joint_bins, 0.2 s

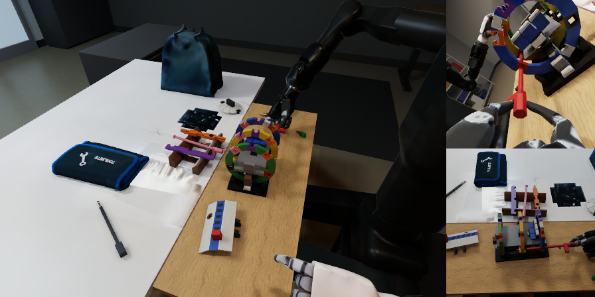R joints -76 -54 114 2 105 5 7, 402 -126 72, -29 94 -18, 67 6 -74, 14, tips 9 95 175, 10 130 186, -6 89 119, -24 94 123, -44 99 121. L joints 24 24 27 -34 28 -3 -2, 299 366 146, 79 -36 -49, 61 39 69, 24, tips -13 102 175, -12 150 179, 3 103 116, 23 104 115, 41 111 118. Camera 312 608 570, 28 -72 -63, -93 -36 0

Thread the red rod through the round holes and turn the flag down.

128 130 127 126 129 128 124 0 128 128 128 128 128 128 128 128 128 128 128 128 128 128 128 128 128 128 128 128 128 128 81 128 128 128 128 128 128 128 128 128 128 128 128 128 128 128
